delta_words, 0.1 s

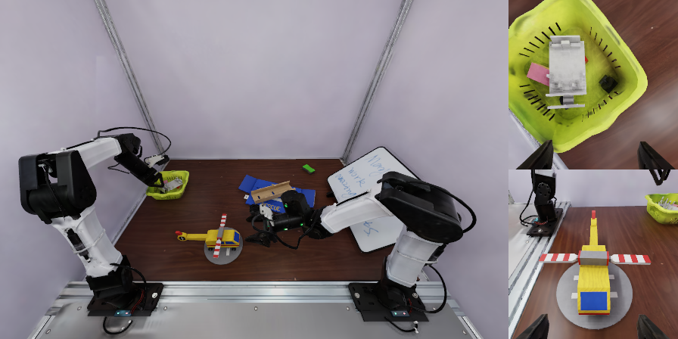R -21 542 341, -94 34 -1, 0 1 100, 74. L -439 520 565, 19 94 27, 82 0 -57, 71. Camera 651, 0 63 78, 100 1 0

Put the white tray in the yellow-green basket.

R tipaway 0 close 1 L right 1 up 2 near 2 tipaway 0 open 1
